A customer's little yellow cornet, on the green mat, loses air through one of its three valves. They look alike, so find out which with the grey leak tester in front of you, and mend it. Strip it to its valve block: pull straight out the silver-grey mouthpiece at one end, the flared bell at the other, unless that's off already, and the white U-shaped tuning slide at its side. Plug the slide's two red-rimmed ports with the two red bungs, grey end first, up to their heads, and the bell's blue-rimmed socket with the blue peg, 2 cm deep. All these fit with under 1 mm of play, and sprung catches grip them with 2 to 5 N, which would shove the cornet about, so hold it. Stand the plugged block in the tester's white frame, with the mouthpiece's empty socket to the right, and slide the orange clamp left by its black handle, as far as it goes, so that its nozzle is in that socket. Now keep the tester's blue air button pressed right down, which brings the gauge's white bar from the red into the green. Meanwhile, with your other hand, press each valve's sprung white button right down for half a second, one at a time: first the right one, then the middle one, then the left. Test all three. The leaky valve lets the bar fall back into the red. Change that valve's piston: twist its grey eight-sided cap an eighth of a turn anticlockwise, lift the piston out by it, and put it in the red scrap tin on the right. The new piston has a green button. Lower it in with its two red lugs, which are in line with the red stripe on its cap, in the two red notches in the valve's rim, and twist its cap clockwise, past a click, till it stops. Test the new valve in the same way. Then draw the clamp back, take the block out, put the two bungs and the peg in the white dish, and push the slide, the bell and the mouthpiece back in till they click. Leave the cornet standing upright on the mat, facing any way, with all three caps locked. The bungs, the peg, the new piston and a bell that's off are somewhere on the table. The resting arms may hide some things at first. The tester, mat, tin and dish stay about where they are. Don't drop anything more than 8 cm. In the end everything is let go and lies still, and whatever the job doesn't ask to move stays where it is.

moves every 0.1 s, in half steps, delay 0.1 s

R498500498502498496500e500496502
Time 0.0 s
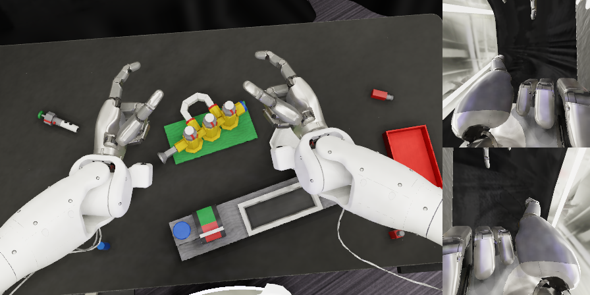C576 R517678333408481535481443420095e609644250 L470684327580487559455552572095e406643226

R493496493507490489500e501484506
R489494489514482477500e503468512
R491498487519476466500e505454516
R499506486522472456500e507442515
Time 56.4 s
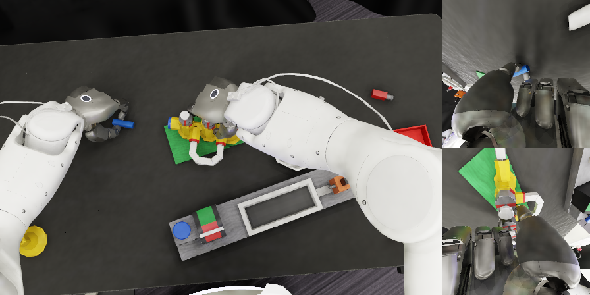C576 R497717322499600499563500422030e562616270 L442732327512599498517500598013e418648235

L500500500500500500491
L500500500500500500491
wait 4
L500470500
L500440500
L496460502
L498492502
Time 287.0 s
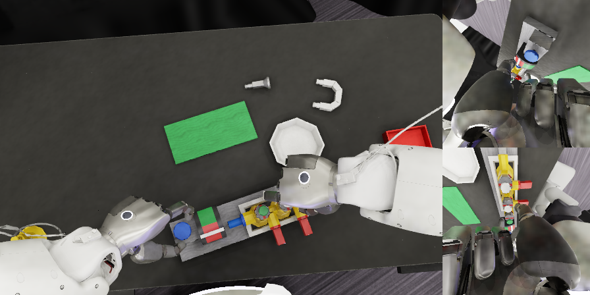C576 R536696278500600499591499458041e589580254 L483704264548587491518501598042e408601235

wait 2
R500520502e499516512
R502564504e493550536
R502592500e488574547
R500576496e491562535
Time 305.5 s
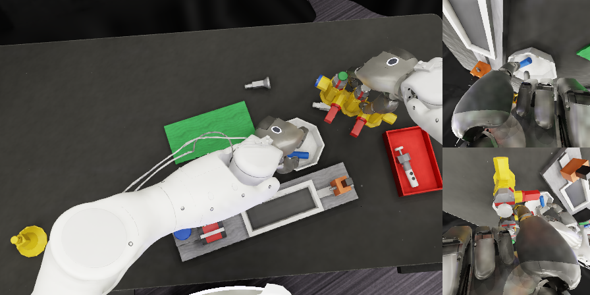C576 R575702333499600499526499403030e601599258 L543724309528596495518500598019e459643252

L498450502500498500509
L498472502500500500505
L500494500
hold
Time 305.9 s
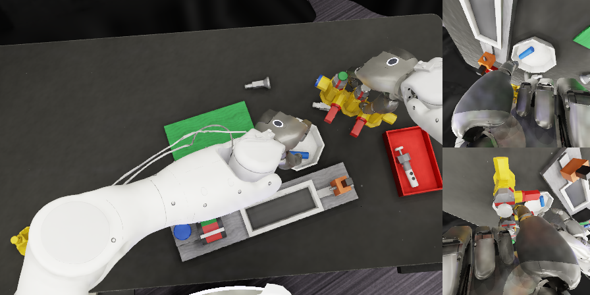C576 R575702333499600499526499403030e601599258 L543716310528596495517500598027e454639254

hold
L492502501e494498499
L466506503502498500500e474496500
L429510506504494500500e446492497
L397514507506490501500e424486493
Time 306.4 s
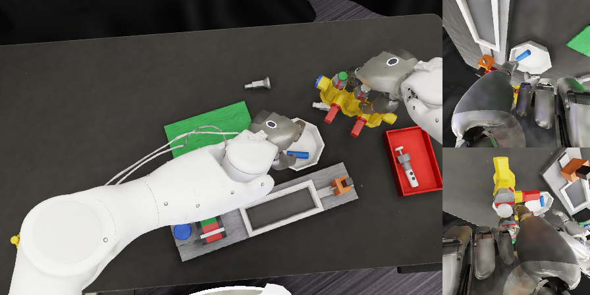C576 R575702333499600499526499403030e601599258 L535718310529596497516499599027e448638253

L376514499506488499500e407482486
L361512488504486498500e394478475
L352506473502484496500e389472462
L353500459503482492500e388468450
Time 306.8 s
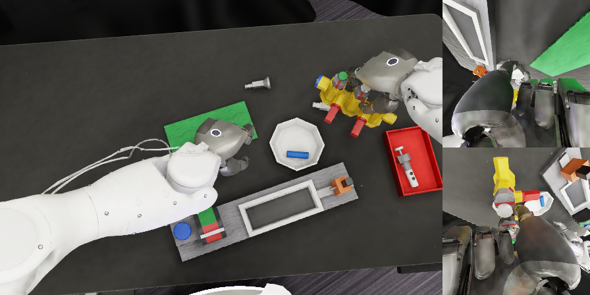C576 R575702333499600499526499403030e601599258 L510720307530595502507495600027e430634249

L362492448501478490500e393468438
L379484439501476488500e404468431
L399478437501478486500e416470426
L419474441499478486500e432474428
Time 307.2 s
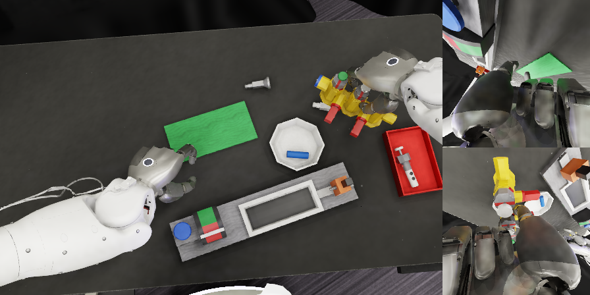C576 R575702333499600499526499403030e601599258 L483718294538592509491495599027e408627236

L438474448499480488500e447478437
L459478462501486490500e464484451
L478486480501492494500e481492470
L491496493e493496489
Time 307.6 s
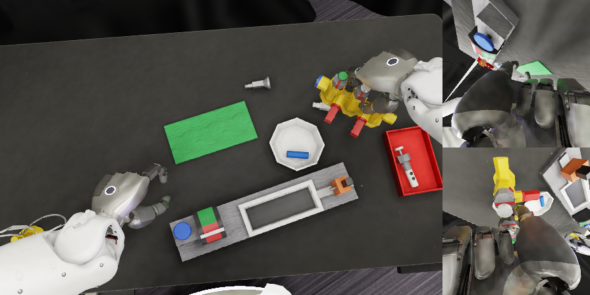C576 R575702333499600499526499403030e601599258 L471713284544589514477496597027e398623224

hold
hold
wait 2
L486500501500498500500e495498493
L448504501500494500500e484490473
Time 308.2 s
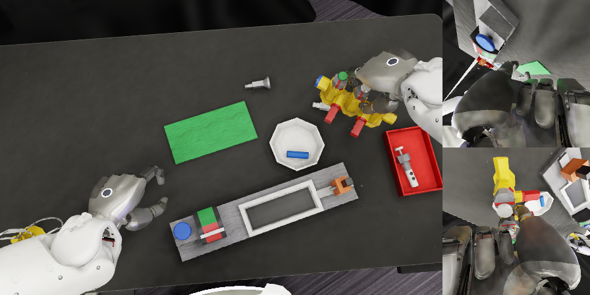C576 R575702333499600499526499403030e601599258 L469713283544588514477496597027e396622220

L398506501498488500500e471482447
L358504494498482498500e463476420
L333500479498478496500e463476400
L325496460499474492500e468478387
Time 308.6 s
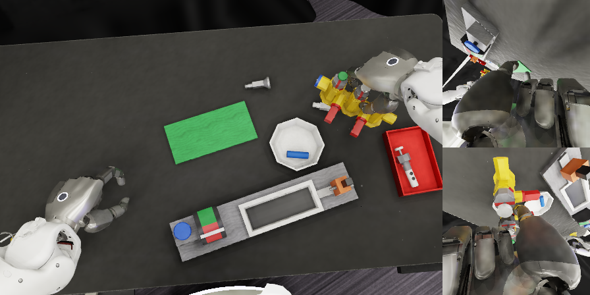C576 R575702333499600499526499403030e601599258 L440714281544588518465498594027e390618205

L330492443503472488500e478484380
L348488428505474484500e491490379
L374488423507474485500e500496388
L402490425507476487500e508500406
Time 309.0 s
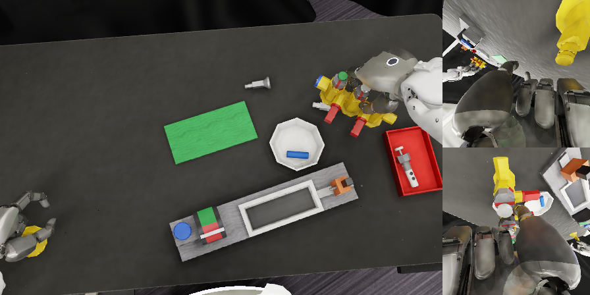C576 R575702333499600499526499403030e601599258 L411712269548583529449500586027e387616184

L433494436505484488500e510504427
L465492469507490493500e508506457
L487498487e503502484
hold
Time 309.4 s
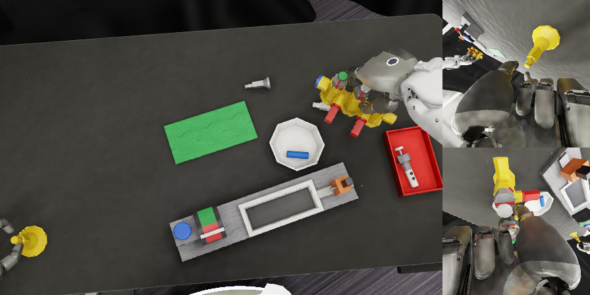C576 R575702333499600499526499403030e601599258 L398711257550578537440500580027e388616170

hold
hold
hold
L498506500e497498512
L498524500498500498500e492496543
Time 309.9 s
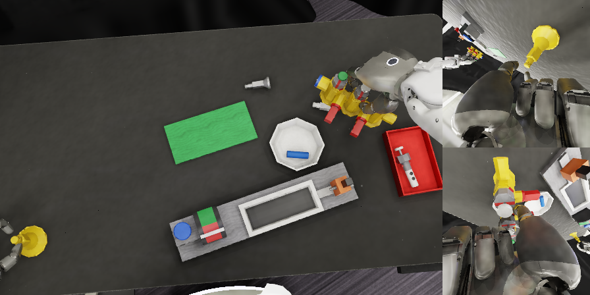C576 R575702333499600499526499403030e601599258 L398711257550578538440500580027e388616174

L498544500e489500575
L500556498e492510590
L507556495500500500500e499518584
L506536501e501516554
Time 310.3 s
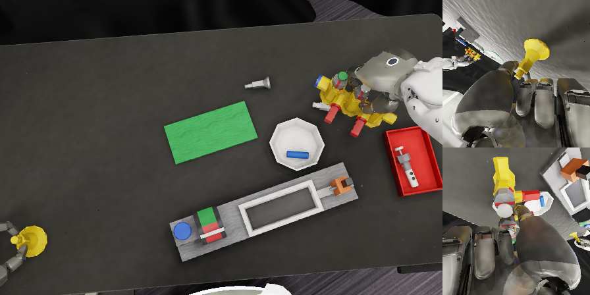C576 R575702333499600499526499403030e601599258 L398721257551577538439500579027e387617186

L504518498e502508520
hold
hold
hold
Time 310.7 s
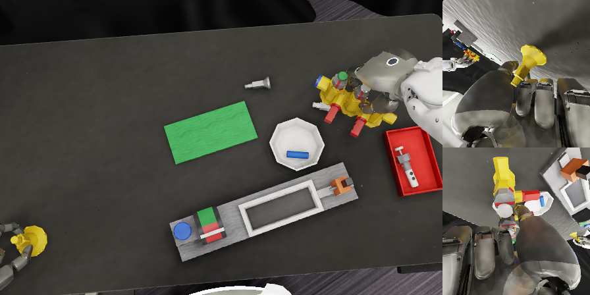C576 R575702333499600499526499403030e601599258 L398724257551577538440501580027e387619191

hold
L500500500500500502471
L500500500500500502471
L500500500500500500486
L500500500500500500486
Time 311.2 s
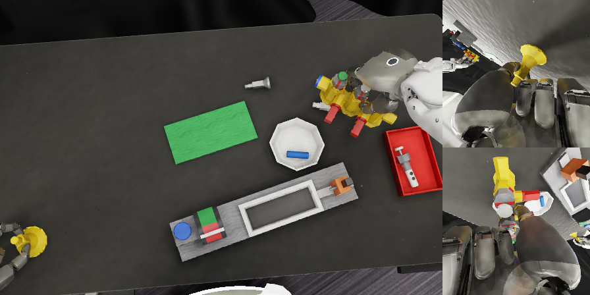C576 R575702333499600499526499403030e601599258 L398724257550578538440500580018e387618189

L500500500500500500486
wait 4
L500454500
L500410500
L492398501
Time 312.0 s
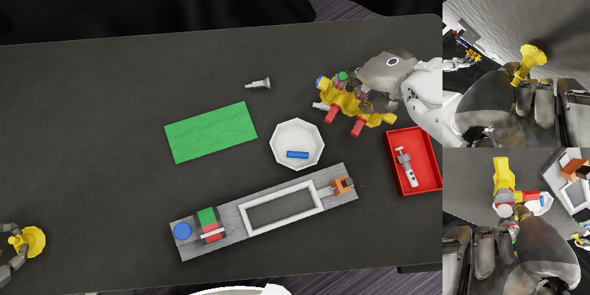C576 R575702333499600499526499403030e601599258 L399717257551578537441501580018e387616182

L492396501
L494442497
L496490496
hold
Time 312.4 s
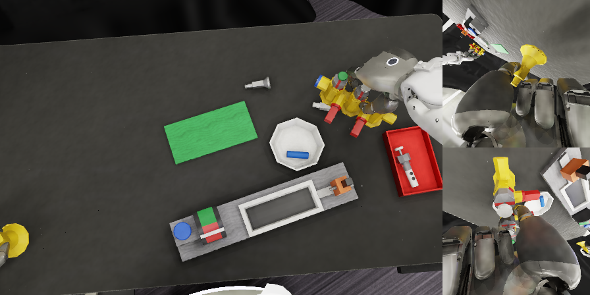C576 R575702333499600499526499403030e601599258 L398701257550578538440500580018e392615160

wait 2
L498502502498502504490e497498506
L491510507493508509490e492496517
L486518517488516517490e487496533
L480524526484522525490e483496551
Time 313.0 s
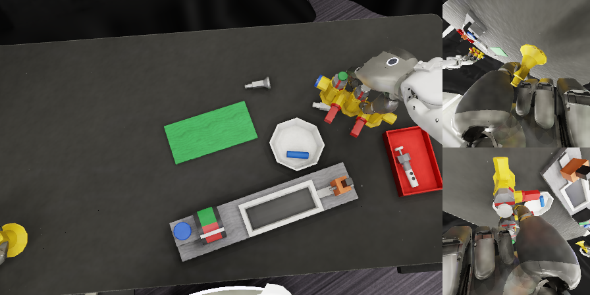C576 R575702333499600499526499403030e601599258 L397703258548582533443500582018e391615163

L473528538479526532490e482496567
L468530549476528540490e483498581
L464530563476530544490e486504593
L463532579476530548490e493514602
